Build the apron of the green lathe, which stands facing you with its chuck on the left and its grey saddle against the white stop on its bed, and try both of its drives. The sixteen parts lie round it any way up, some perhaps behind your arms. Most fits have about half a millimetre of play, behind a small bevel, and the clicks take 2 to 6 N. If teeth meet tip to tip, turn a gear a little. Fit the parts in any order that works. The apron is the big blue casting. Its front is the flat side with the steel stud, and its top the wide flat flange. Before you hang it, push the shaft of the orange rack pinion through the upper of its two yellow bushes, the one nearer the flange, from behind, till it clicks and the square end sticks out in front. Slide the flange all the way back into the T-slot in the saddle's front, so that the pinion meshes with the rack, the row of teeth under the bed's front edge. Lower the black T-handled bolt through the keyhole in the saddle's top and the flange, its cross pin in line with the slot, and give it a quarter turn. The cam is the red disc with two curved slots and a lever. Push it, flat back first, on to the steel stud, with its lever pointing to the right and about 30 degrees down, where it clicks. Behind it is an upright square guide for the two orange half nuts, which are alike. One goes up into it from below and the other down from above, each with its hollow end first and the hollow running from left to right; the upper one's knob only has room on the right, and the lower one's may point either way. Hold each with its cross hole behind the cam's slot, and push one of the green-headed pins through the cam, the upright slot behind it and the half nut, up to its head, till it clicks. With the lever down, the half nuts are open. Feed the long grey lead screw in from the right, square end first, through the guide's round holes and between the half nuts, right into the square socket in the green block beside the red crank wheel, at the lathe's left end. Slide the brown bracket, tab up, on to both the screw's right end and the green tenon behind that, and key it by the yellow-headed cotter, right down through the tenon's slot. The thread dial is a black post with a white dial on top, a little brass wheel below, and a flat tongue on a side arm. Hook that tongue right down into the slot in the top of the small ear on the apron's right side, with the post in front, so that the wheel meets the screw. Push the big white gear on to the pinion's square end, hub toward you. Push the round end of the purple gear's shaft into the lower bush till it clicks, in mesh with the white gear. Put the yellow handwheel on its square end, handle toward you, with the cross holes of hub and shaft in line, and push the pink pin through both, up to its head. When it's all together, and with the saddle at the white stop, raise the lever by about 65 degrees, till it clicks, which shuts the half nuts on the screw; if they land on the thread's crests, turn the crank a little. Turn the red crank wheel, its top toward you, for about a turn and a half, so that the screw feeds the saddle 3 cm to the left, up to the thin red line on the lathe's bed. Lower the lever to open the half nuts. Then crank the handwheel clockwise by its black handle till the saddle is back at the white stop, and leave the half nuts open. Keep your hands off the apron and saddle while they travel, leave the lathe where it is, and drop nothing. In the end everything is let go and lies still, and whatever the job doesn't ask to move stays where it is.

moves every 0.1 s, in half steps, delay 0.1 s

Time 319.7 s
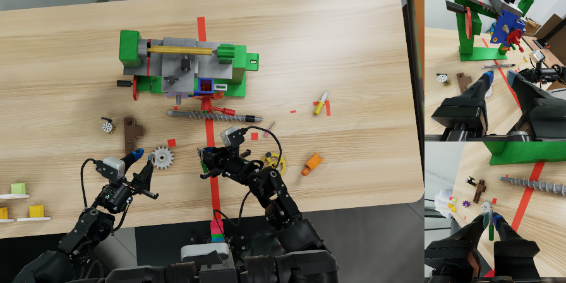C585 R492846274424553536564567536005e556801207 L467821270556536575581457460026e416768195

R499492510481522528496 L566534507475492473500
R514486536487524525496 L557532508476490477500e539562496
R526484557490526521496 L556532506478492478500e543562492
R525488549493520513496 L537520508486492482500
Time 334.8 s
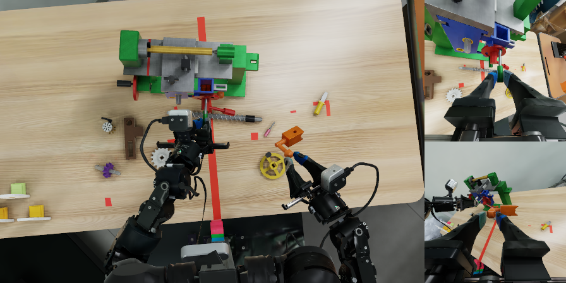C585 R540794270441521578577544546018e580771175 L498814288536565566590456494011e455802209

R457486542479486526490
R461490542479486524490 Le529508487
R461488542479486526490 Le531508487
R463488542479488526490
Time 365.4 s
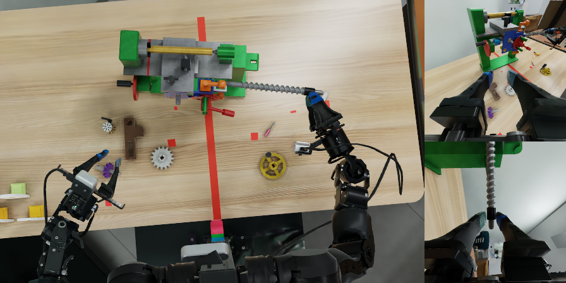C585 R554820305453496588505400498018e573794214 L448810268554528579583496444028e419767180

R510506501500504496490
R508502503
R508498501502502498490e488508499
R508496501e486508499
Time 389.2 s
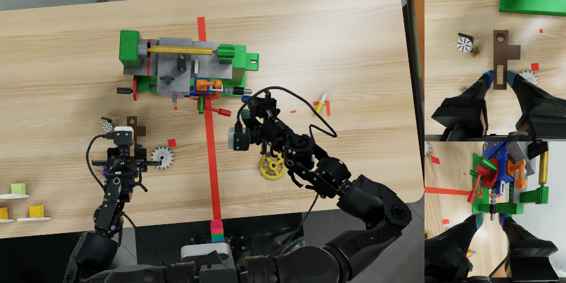C585 R515814296447562559496429571028e587772232 L453855275511586550599492493026e434793198

R488498457522474496500 L549444495517536494490
R486496458522474496500 L547444493517536494490
R486496458524474496500 L549446491517536494490
R486496458524474496500 L547444493517536494490
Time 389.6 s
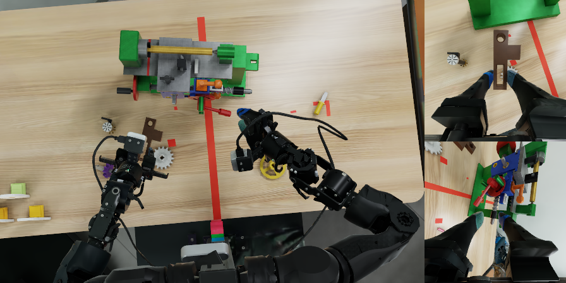C585 R512812288438553559482418555028e590769228 L462844273527580554594490467026e430789195

R488496459524474496500 L549446493515536493490
R488496461524474496500 L547446493515536493490
R488496459522474496500 L549444493517536494490
R488496459522474496500e506502479 L547442493517536494490
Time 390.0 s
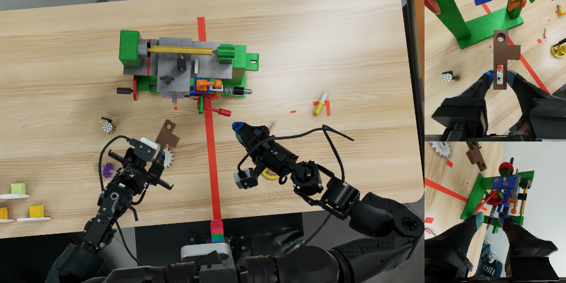C585 R511811281430545556472411537028e591768226 L470836272542574553584490447026e426785195

R488494461524474496500e504504478 L549442495517536494490
R490494463526476499500 L547444495517536494490
R490492463526476497500 L549442495519536494490
R490496465522478496500 L545446493517534496490
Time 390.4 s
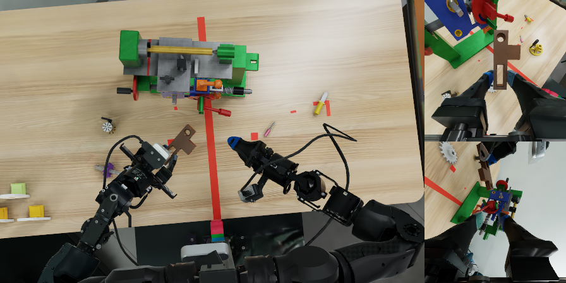C585 R508810274422537550465407514028e593767223 L479826269558567548568493427026e424783196

R489496467518480498500 L539452494515530495490
R493496473514484497500 L530462497513524495490
R494498477514486497500 L524470496510520497490
R492498479514486499500 L521472496508516497490
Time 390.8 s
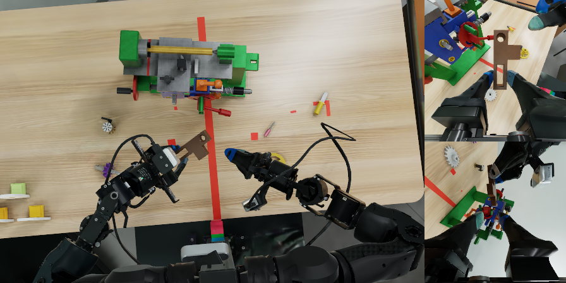C585 R507809268416532543462408494028e593766222 L487818268569561540552498414026e423782198

R494500479510488499500 L518474498506514497490
R496500483508490499500 L516480498506512499490
R499500488506492499500e501506488 L512484499504508498490
R497500488508492499500e499506488 L508490499e491486511
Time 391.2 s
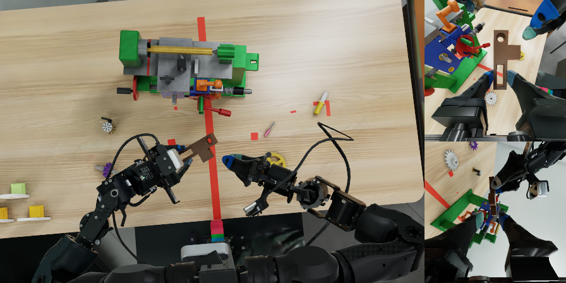C585 R506809265413530539463408486028e593766221 L489815267572559537546500411026e423782200

R497498490510492499500 L504492498e489484511
R495498487510490499500 L500496500
R495498489508492499500 L502494500
R499500494 L504494500
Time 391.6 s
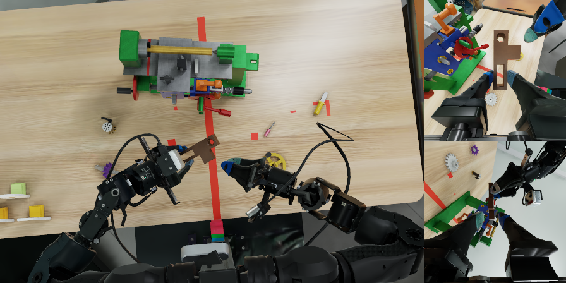C585 R505808262411528535463410478028e593767220 L489815267573559536544500410026e422780201

L502494500
L502494500
hold
hold
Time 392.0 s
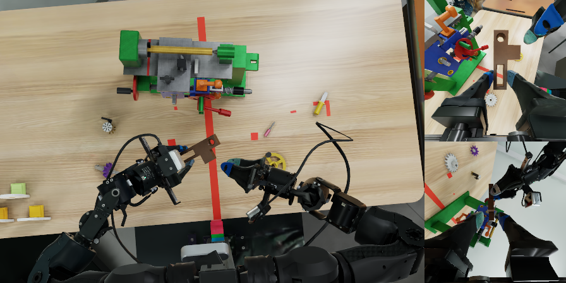C585 R505808262410528534463410477028e593767221 L490814267573558536544501410026e422780201

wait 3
R485502511498498498500
R474504519496494496500
R469500525498494498500
R480498520
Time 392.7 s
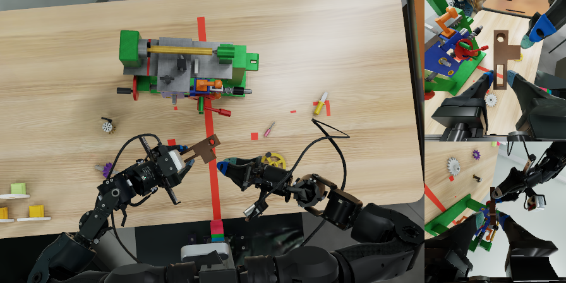C585 R502810263410531531461411477028e592770222 L490814267573558536544501410026e422780201

R483502512
R481504508498498500500
R481504506
R485502507
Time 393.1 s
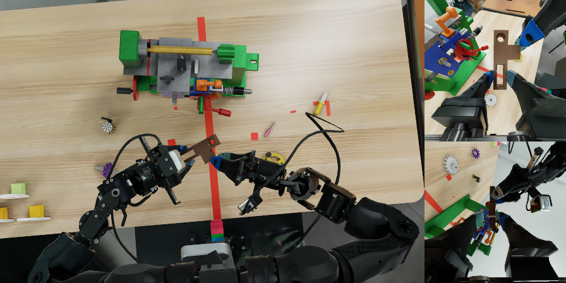C585 R499810265410532530461411477028e590773224 L490814267573558536544501410026e422780201

R485502507
R483504506
R483504504
R490502503500500500471
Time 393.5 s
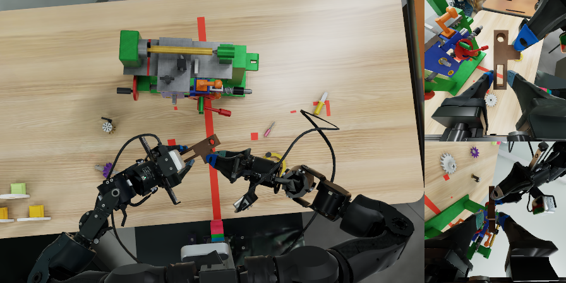C585 R496811266410531530461410478028e588774225 L490814267573558536544501410026e422780201

R494500503500500500471
R496500502500500500484
R496500502500500500487
R496500502500500500487
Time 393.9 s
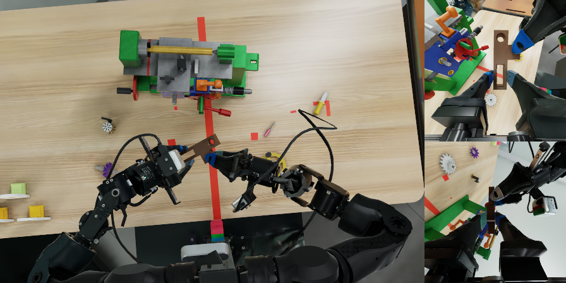C585 R496811266410531530461411477014e588775226 L490814267573558536544501410026e422780201

R498500502500500500487
hold
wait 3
L500500500500500500514
L500500500500500500513
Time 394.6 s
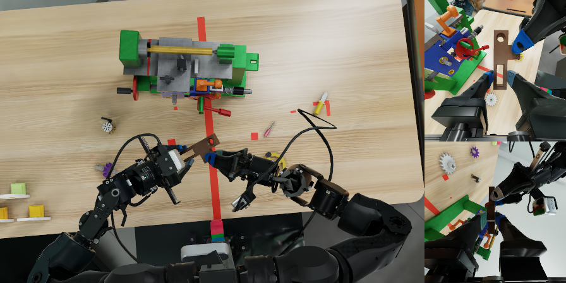C585 R496811266410531530461411477014e588775226 L490814267572558537545501411026e422780201

L500500500500500500511
hold
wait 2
L487492491
L474482483
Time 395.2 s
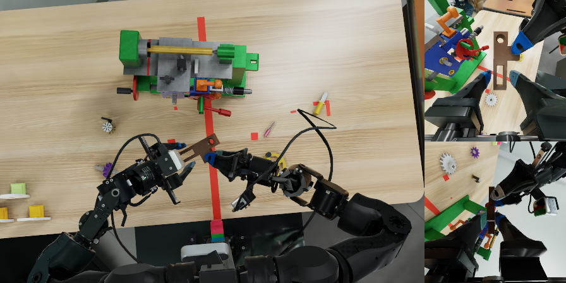C585 R496811266410532530461411477014e588775226 L490813267573558537544501410037e421779201

L466476480
L466478478
L479488486
L491498493
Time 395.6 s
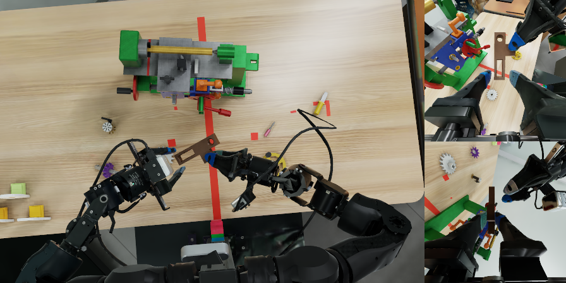C585 R496811266410532530461411477014e588775226 L483809264572558537545502411037e417771198

L500502498
hold
hold
R506500505493508507490
R513496509488514515490
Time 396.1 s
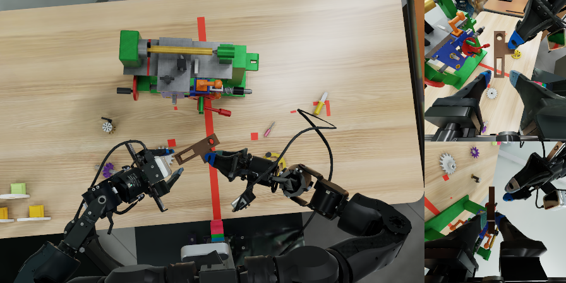C585 R496810267410530531463409479014e588775225 L483809264573558537544501410037e416770197

R521500514484520518490
R526502519482524520490
R526500517480524522490
R526500517479524524490
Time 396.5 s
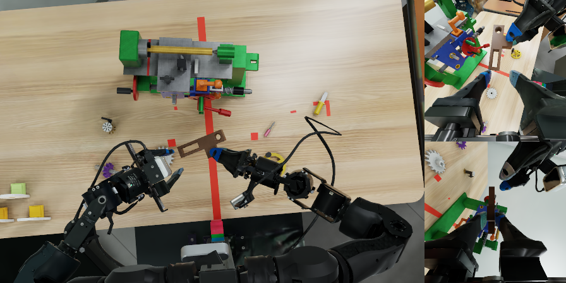C585 R498809269411521539474404493014e588775223 L483809263573558537544501410037e416770197

R528500519481524524490
R526502517482524522490
R526502517482522522490
R525500515479522524490
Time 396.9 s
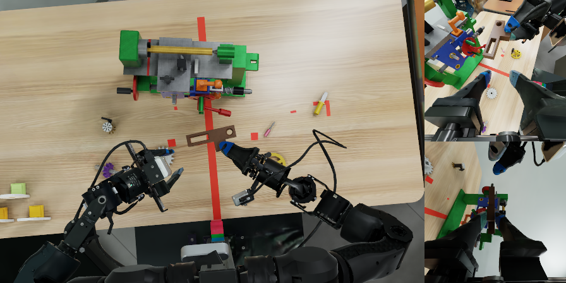C585 R503808273415512552492401509014e589776221 L483809263573558537544501410037e416770197

R524500517480522522490
R522498516482522522490
R522498516481524524490e494516475
R523498514481524524490e493518471
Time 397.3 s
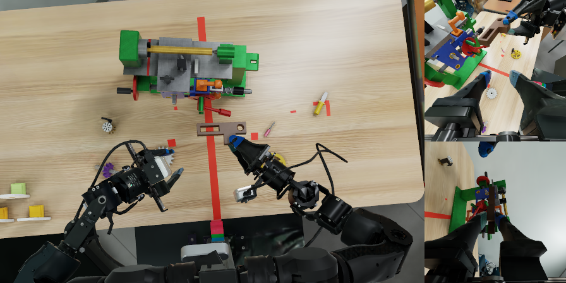C585 R508807277424505565513404524014e589777218 L483809263573558537544501410037e416770197

R523498514481522526490
R521496514481522526490
R519496514481522524490
R521496512481522524490
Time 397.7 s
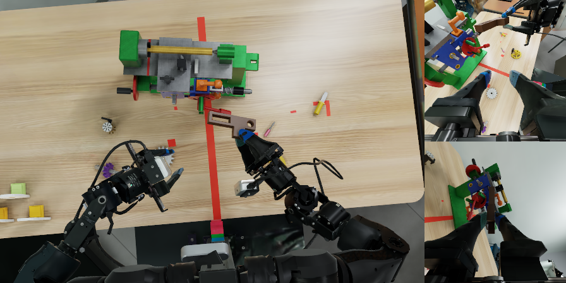C585 R513806281436503576534412532014e587780214 L483809263573558537544501410037e416770197

R521492514481522526490e487518469
R519494514481522526490e486522464
R521494514481522526490
R521494512481522526490
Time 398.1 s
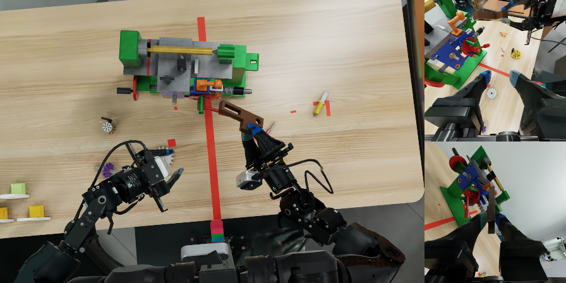C585 R518805284448504585554424536014e585783209 L483809263573558537544501410037e416770197

R521492514481522526490
R519494514483520526490e479522468
R521494514483522526490e476524463
R523496512481524526490
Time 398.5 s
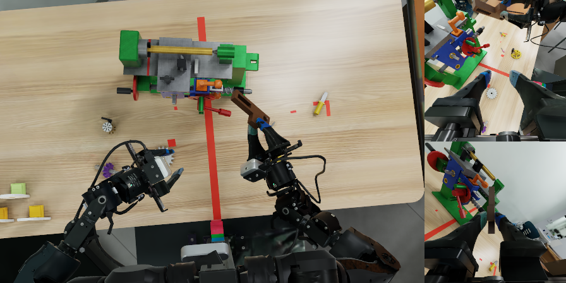C585 R523804288461507592573441535014e583785206 L483809263573558537544501410037e416770197

R521494514481522524490
R521492514481520524490
R518494518481522524490e470524481
R516496522479522524490e461530484
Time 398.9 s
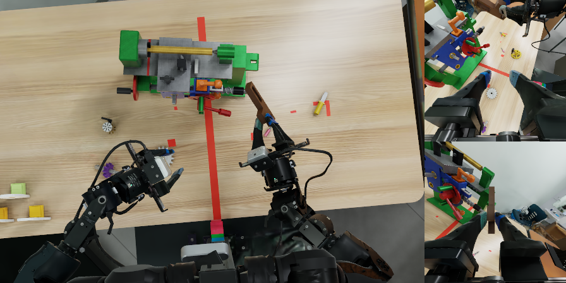C585 R527804291473515595585456530014e580788204 L483809263573558537544501410037e416770197

R511502525476522522490
R511506529476520518490
R506506535476518516490
R506510539472518515490
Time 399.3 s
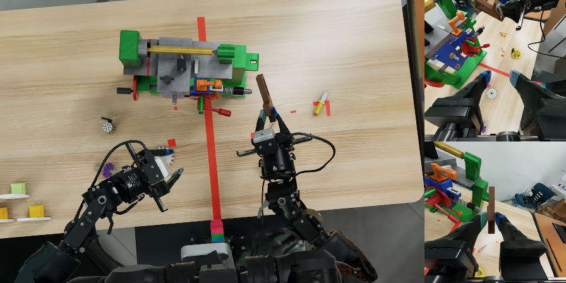C585 R530807297487532594594475522014e572794205 L483809263573558537544501410037e416770197

R506512541472518515490e452526539
R506512539472518513490e450524541
R506514539472520513490
R506512539472520513490
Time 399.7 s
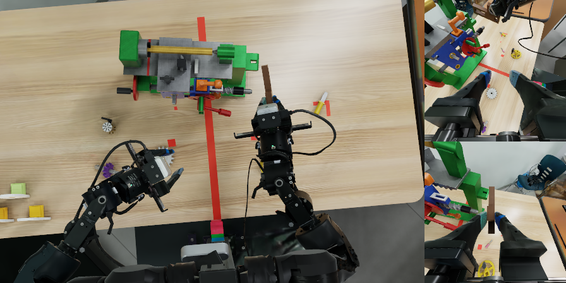C585 R532811304495551586598488513014e564798213 L483809263573558537544501410037e416770197

R506512539474518513490
R506510535477516512490
R505508527483512508490
R500506520487510507490
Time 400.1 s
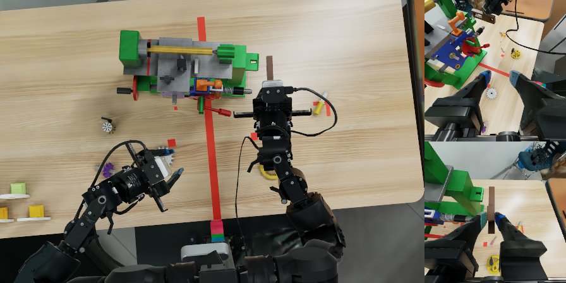C585 R533813310499563578600497504014e559798222 L483809263573558537544501410037e416770197

R496508516487508507490e467500523
R494508516487506505490e468500521
R497504512494504503490
R493500507
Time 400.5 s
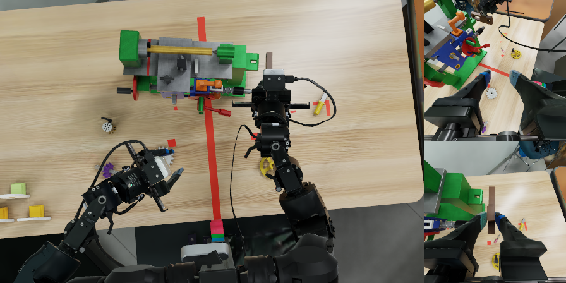C585 R533815313500570572600501498014e554798227 L483809263573558537544501410037e416770197

R488500503
R484500502
R488502501
R494502499
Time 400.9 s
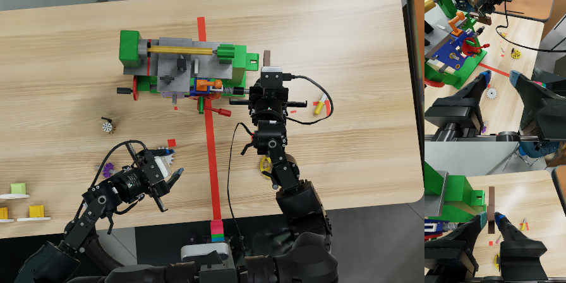C585 R531815314500570572600502498014e552798228 L483809263573558537544501410037e416770197

hold
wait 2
R496500500502500500490
R496502498504500502490
R496502498508500503490
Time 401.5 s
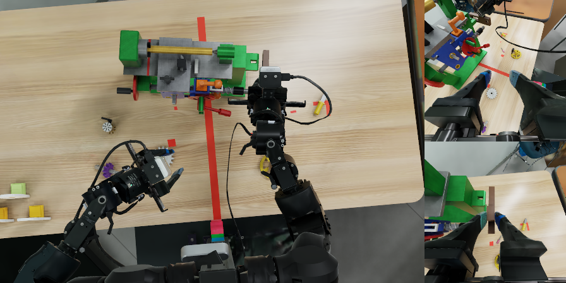C585 R531815314501569572600502497014e552798228 L483809263573558537544501410037e416770197

R496504498508502505490
R494500499508502505490
R494498499508500505490
R494498499508500503490
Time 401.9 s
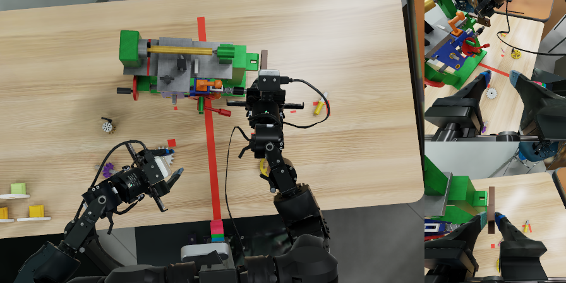C585 R529815314499565576600504497014e551799226 L483809263573558537544501410037e416770197

R494498499506500503490
R494498499
R498496500
hold
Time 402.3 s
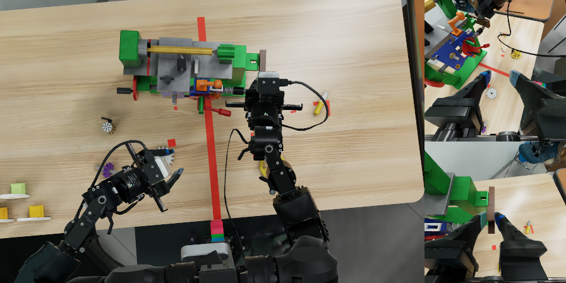C585 R529815314499564577600505497014e551800225 L483809263573558537544501410037e416770197

hold
hold
hold
hold
hold
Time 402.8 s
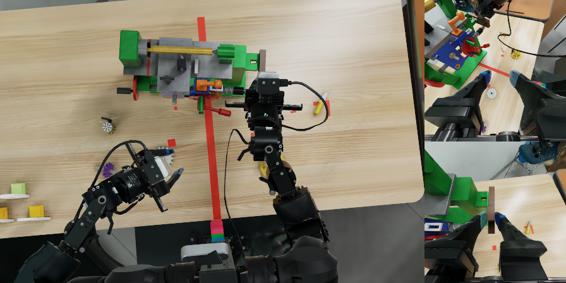C585 R529815314499563577600505497014e551800224 L483809263573558537544501410037e416770197

R500502500
R502506500500502500490
R498504500
R494500501
R492500501
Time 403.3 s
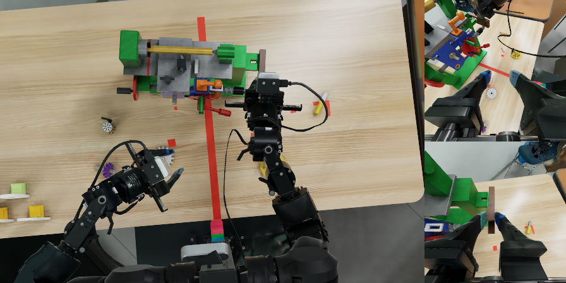C585 R528815314499563578600506496014e551800224 L483809263573558537544501410037e416770197

R492504501
R492502501
R490502501
R492502501
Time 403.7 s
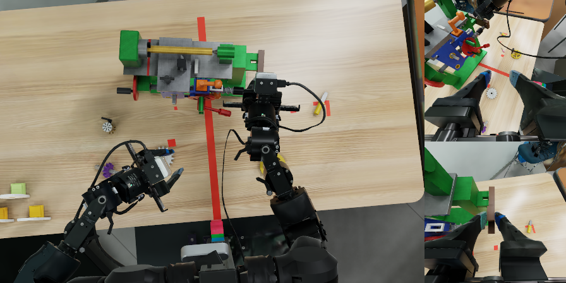C585 R528815314500563577600506496014e550800224 L483809263573558537544501410037e416770197

R494500501
R496500500
R496500500
R496502500
R496502500
R496502500
R496500500
R496500500
R496500500
R496500500
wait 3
R498500498500496500490
R498500496500492502490
